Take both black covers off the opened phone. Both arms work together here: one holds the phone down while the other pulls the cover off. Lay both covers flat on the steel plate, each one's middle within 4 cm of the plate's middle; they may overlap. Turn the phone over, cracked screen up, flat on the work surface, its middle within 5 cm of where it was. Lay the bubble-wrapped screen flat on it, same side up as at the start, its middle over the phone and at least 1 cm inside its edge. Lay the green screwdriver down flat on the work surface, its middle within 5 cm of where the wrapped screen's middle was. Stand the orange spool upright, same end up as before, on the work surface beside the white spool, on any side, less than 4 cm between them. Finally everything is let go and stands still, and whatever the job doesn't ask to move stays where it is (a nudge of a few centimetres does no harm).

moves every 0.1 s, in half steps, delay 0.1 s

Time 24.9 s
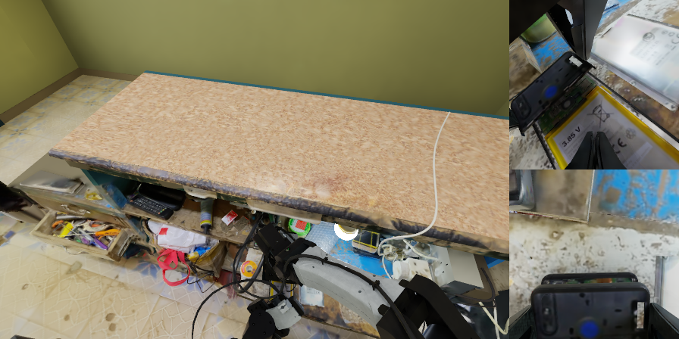C548 R518686312505596527599498487072 L517688298549545575564539434004

L497508495
L497508495
L497508495
R513474499503514503500 L499498498500500500500
R523448499507528506500 L500488500502500499500
R535444500509540506500 L501468502504500499500
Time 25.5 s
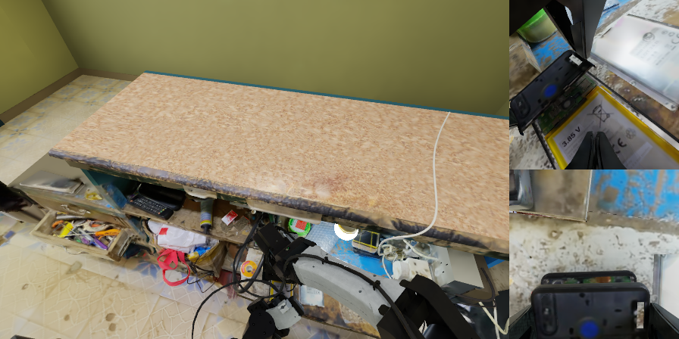C548 R518685311505596526599498486072 L517688298549545575564539434004

R542448506511546507500 L501452502505500497500
R550472504509550506500 L501440502507500498500
R556494497505550503500 L503432505510500494500
R562506491504550501500 L507430498507490487500
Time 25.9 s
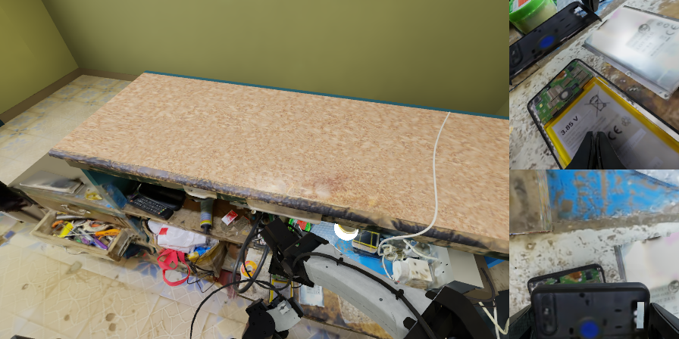C548 R524679311509596526593501464072 L515688295547550573563538433004

R569518480499550498500 L510426492507478479500
R567524477497546497500 L511426488507470473500
R561526478499542498500 L508424492506462468500
R546532478497530497500 L504424499506460467500
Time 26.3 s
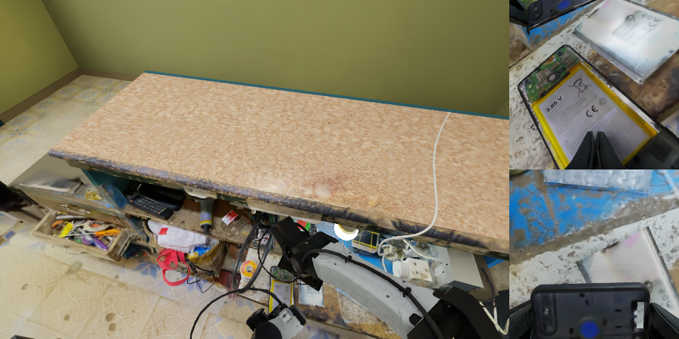C548 R531680311514596524583502445072 L515688290543553573567535434004

R534536479497520495500 L505424505508462467500
R524536485497512495500 L506426510512466470500
R523534483493508494500 L506426516513474472500
R523536483493506494500 L508430516514478475500
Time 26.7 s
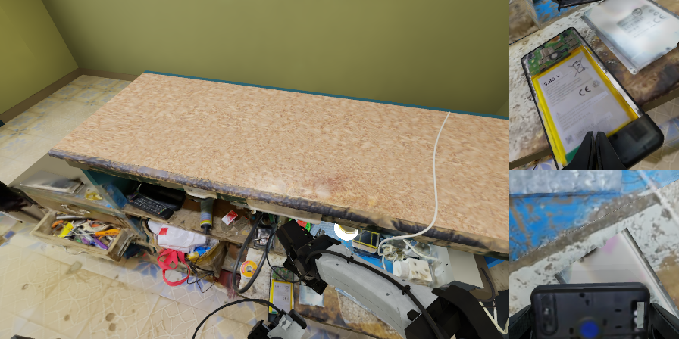C548 R535683310517596523576502435072 L514688285534555576578528445003

R521536482493504494500 L509432515514480475500
R519538482493504494500 L514436512512482476500
R519538482493504494500 L512438511512482476500
R519536482493502494500 L514442510510482478500
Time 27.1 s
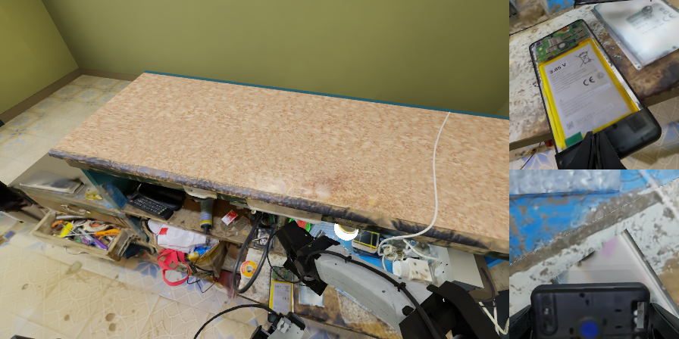C548 R535685310517596522575502434072 L513688283529555578584525451003

R519534480494502492500 L514444512512484478500
R519530480494502492500 L515442516513488479500
R519526482494502492500 L518440521513492481500
R519524482493502494500 L518442521513494482500
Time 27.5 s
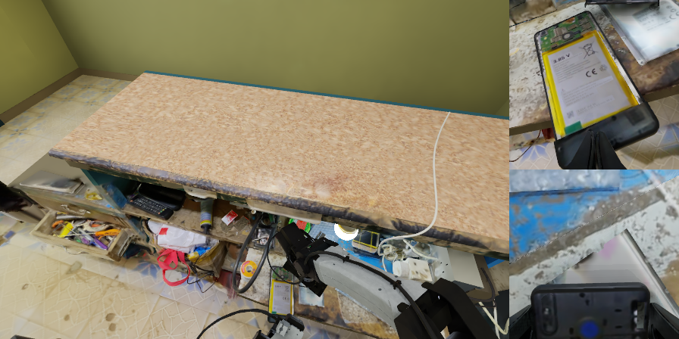C548 R536687310517596522575502434072 L513688282525556579588522457003

R519522482493502494500 L518440521514496483500
R516518485493500494500 L519438521514498483500
R510510494 L520446519514498485500
R505504497 L517456516511498488500
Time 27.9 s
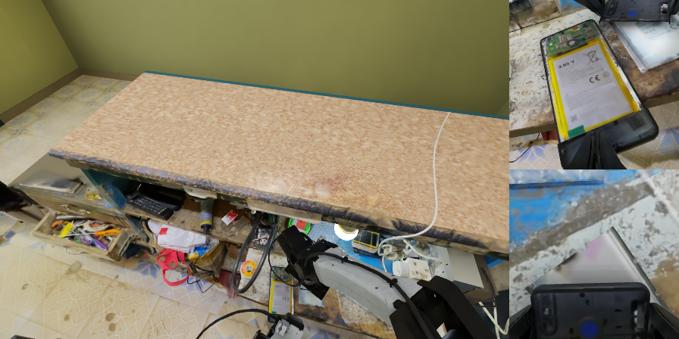C548 R537689308519596519574498433072 L513686282525554581589520459003

R503502497 L513470514508500492500
L512478511505500495500
L509486506
L505492503
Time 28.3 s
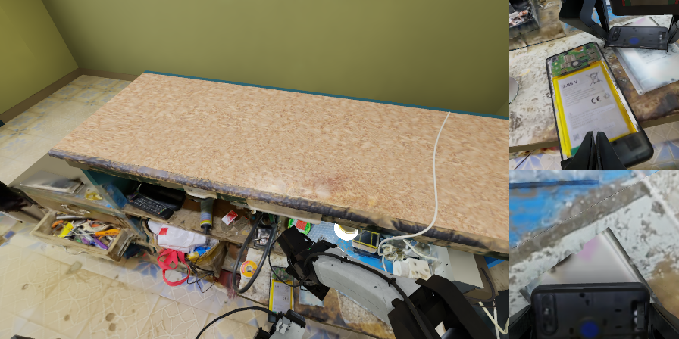C548 R538690308520596519574498433072 L515681284526550583590518460003

hold
hold
hold
R500500500500500500516 L510484509501496494540
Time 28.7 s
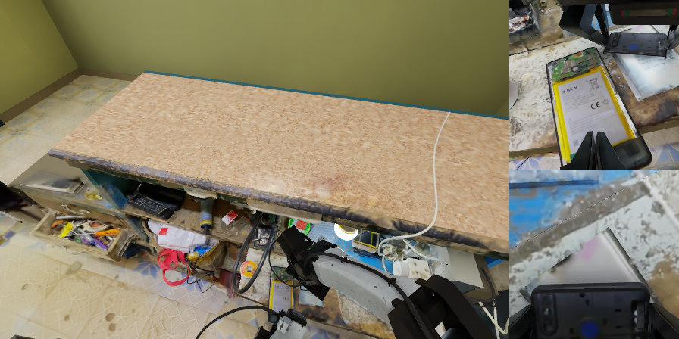C548 R538690308520596519574498433072 L515681284527549583590518460003

R500498502502500500516 L519464515503492486540
R496486509505500503509 L518474513499486485540
R489476518509500506500 L507494506495482486540
R488452524513500507500 L496512501492480490531
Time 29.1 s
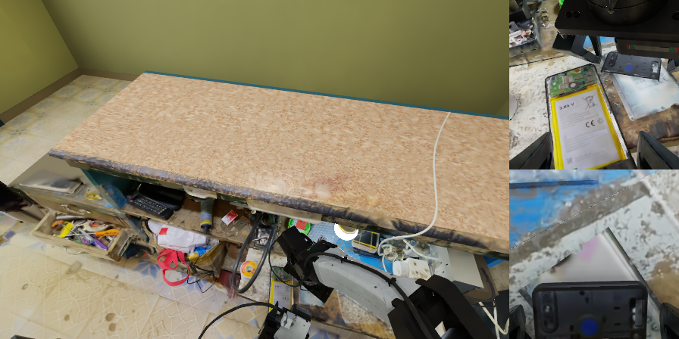C548 R538690308520596519574498433087 L518677286526547584592514464065

R483430527514500510500 L492516500492478490512
R482416531516500510500 L492520498490476489500
R482414531518500511500 L492524498490476489500
R457442516511492507500 L490526498492478492500
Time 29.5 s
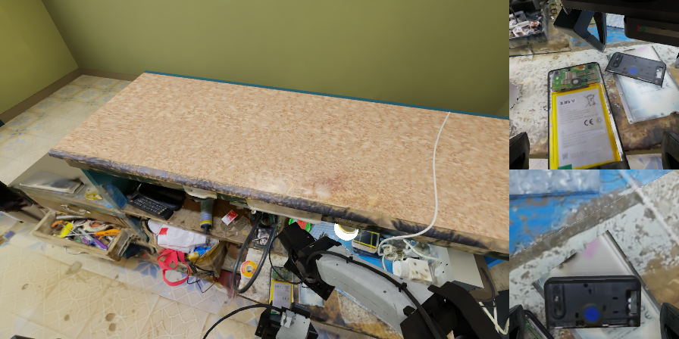C548 R538686308520596520574499433087 L518677286521548585595509471086

R431466504505484505500 L488530499491480494500
R414480499503480505500 L488530497491482496500
R428488499501484504500 L490528498492486498500
R442500494501488504500 L490528498494488499500
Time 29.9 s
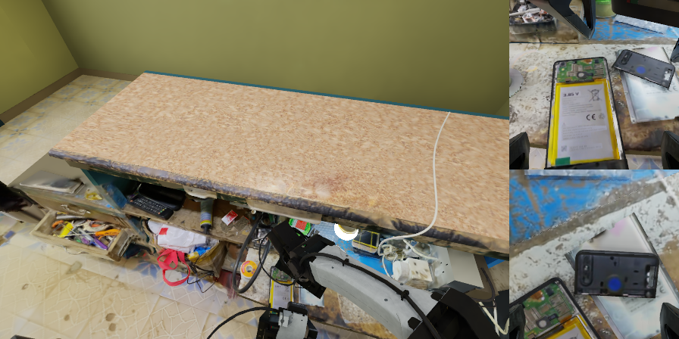C548 R530681308517596522580500440087 L517678285515550585598503480086

R448502493501490504500 L489530495494490501500
R449504491499490504500 L487532495493492502500
R452504494499492504500 L487530495493492502500
R457500498501494504500 L487530495493494504500
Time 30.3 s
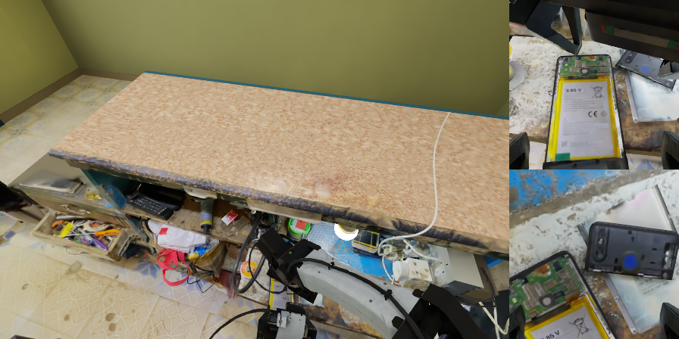C548 R525683305518596521584496445087 L517678285513551585599500484086

R459496500502494507500 L489530493493494504500
R460494503502496507500 L491528494495494505500
R460496503502496507500 L491528496495494505500
R458496502502496507500 L491528496495496505500
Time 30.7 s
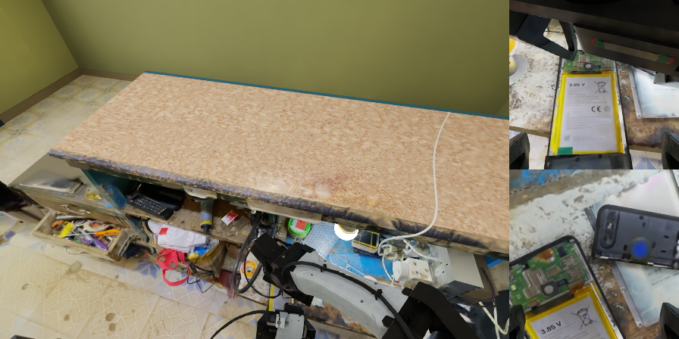C548 R523685303518596520585495448087 L516679285512552585599500487086

R460496503504496507500 L490526498495496505500
R464492505504498509500 L490526498495496505500
R469490509504500509500 L491526496495496505500
R473490508504500507500 L492524498495498505500
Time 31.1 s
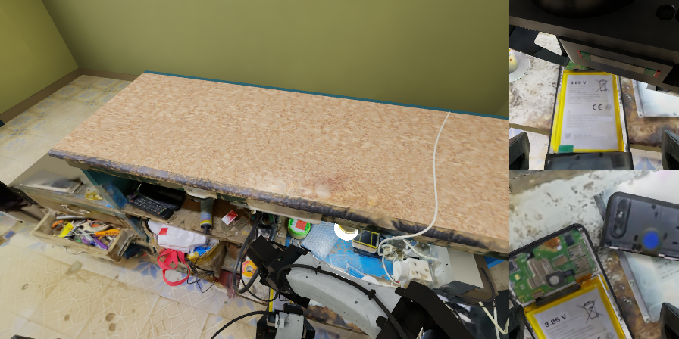C548 R521685302518596520586494450087 L516680284511552584599499488086

R473490508504500507500 L492524498495498505500
R473490508504500507500 L494520499497498505500
R473490508504500507500 L496512499
R478492507502500507500 L498504500
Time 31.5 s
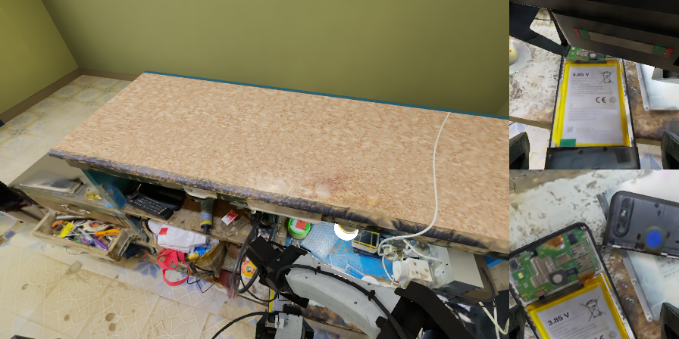C548 R520685302517596521587495450087 L515683284509554583599501488086

R484494504
R491498502
R496500499
hold
